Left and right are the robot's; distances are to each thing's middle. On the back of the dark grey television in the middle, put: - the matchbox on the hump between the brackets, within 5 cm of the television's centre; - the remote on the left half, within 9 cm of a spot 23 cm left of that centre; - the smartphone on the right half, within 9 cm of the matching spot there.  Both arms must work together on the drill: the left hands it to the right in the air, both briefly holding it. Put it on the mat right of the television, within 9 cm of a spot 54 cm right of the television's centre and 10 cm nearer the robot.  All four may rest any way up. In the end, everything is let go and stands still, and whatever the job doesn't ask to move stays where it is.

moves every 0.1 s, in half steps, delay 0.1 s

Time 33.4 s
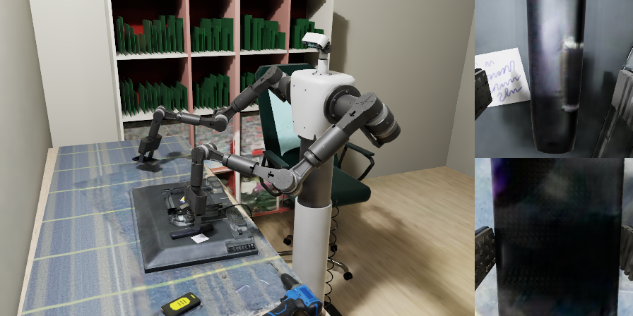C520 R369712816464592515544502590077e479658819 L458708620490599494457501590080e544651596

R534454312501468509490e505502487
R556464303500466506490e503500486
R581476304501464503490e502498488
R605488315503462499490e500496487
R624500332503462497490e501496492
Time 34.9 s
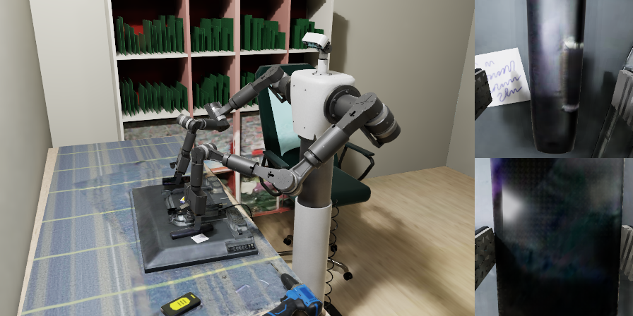C520 R426708731466594494482499598077e479656814 L458708620490599494457501590080e544651596

hold
R500510500
R500520500
R502524501
R502522501
R502520501
R502516501
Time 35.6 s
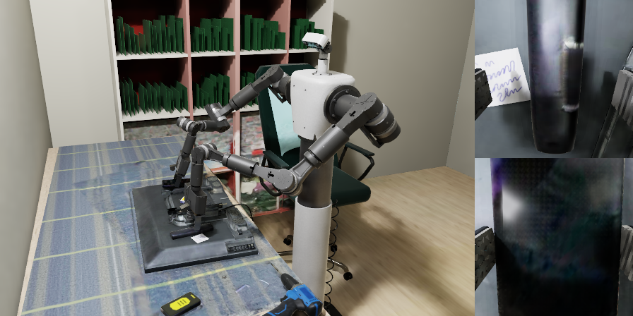C520 R425711731466594494482500598077e480657814 L458708620490599494457501590080e544651596

R502512501
R500510500
R500508500500500500514
hold
hold
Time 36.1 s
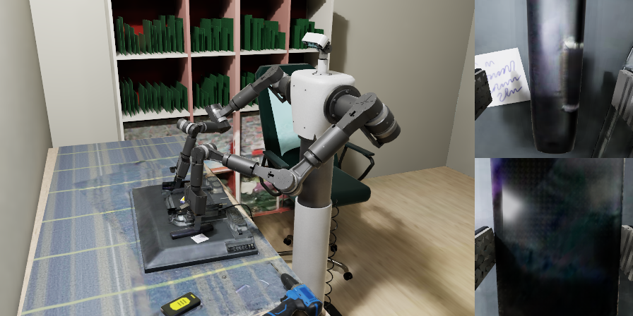C520 R425714731466594494482500598078e481658814 L458708620490599494457501590080e544651596

hold
hold
hold
R500488500
R499476502
R498470499
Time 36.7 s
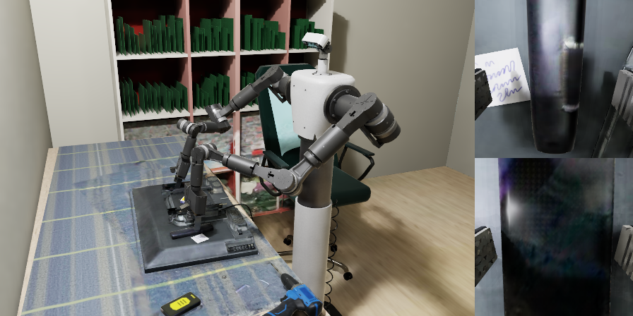C520 R426714731466594494482500598079e480658814 L458708620490599494457501590080e544651596

R499468497
R498478499
R498492499
hold
hold
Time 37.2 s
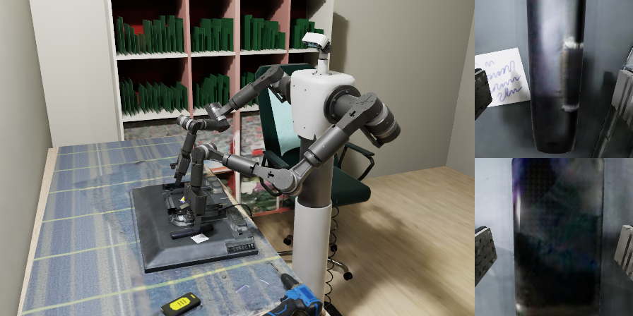C520 R426709730466594494482500598079e479656813 L458708620490599494457501590080e544651596

hold
R499490496497504497500e499498496
R499466480489514494500e494494481
R498432459481528489500e489486460
R501400439473540480500e484476437
R509370422467546473500e482466419
R520348414465550468500e484458409
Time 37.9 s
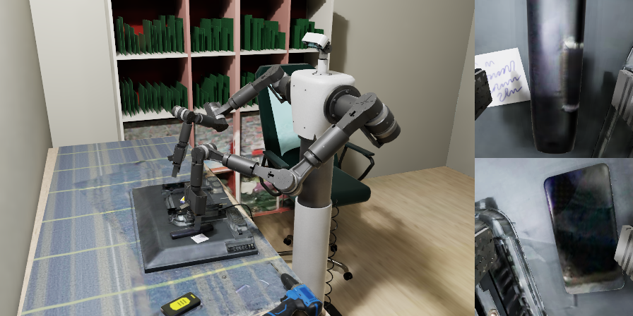C520 R427693722476596487508515599079e477653805 L458708620490599494457501590080e544651596

R536330413464550459500e487450402
R549320416462544452500e490442399
R562316422464538451500e495438402
R570320436470532449500e500436406
R573332450475524451500e505436415
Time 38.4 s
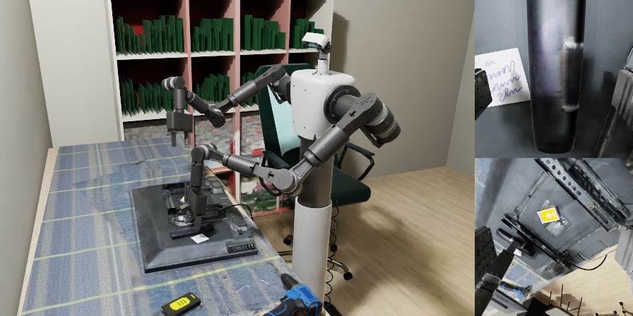C520 R439650703505593463557528577079e475640782 L458708620490599494457501590080e544651596

R572350464480516455500e507442426
R563376478484510462500e509450439
R547408487489506473500e509462457
R528446493493502483500e505476474
R512478496498500493500e502490488
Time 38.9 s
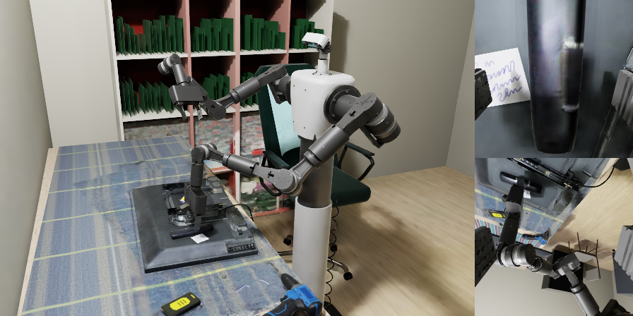C520 R454619697530580448574514565079e476628766 L458708620490599494457501590080e544651596

R503496499
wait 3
L499500496e501500498
L499494480502500501500e504504495
L498488459504500501500e512512491
L498484435503498503500e517518487
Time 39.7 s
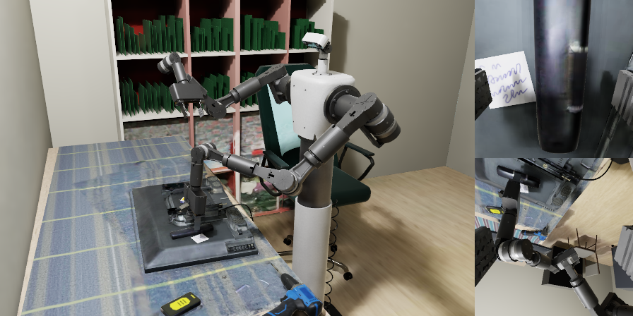C520 R455618696532579448574513566079e476627765 L457707618490599495457500590080e545652595

L503484414505496504500e523524483
L511484391505494504500e528528480
L523484372503492503500e533532480
L539488357503490503500e535534479
L556494344503486503500e540536478
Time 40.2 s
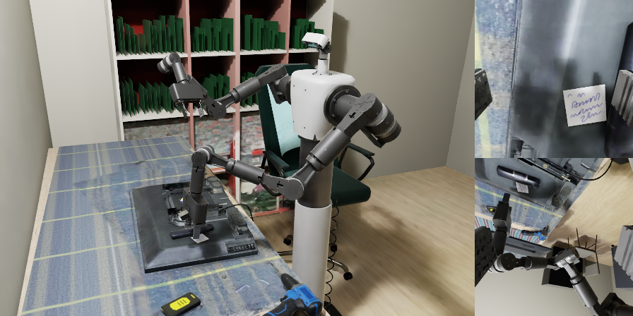C520 R455618696532579448574513566079e476627765 L460702590487599497455496589080e551657591

L577502332502484501500e543538481
L600510330501482498500e544536484
L618514336501480496500e543536486
L637520345502478494500e545534487
L650524361503478492500e545532488
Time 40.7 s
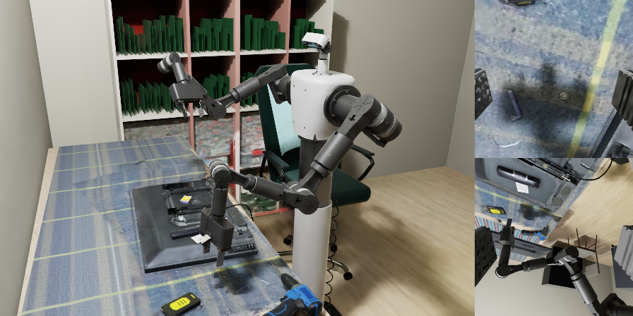C520 R455618696532579448574513566079e476627765 L484703547489599496443497582080e562666587

L659528378505478493500e541530491
L657528399505480493500e538526495
L649526422505482491500e533522497
L633522444505484491500e529518498
L610518459505486493500e524516498
